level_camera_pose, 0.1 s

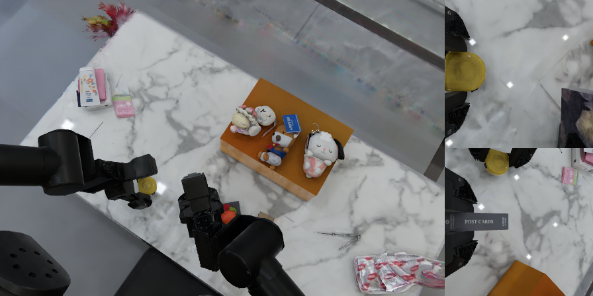R -64 1008 174, -16 82 55, 97 3 25, 23. L -212 1088 210, 32 94 8, 26 0 -97, 50. Camera 1122, 0 96 28, 100 0 0
R484752294484582555597503525023 L447772302532594508526500403050

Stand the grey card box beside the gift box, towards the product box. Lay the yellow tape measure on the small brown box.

R484759294478582553593501537000 L447772302532594508526500403008
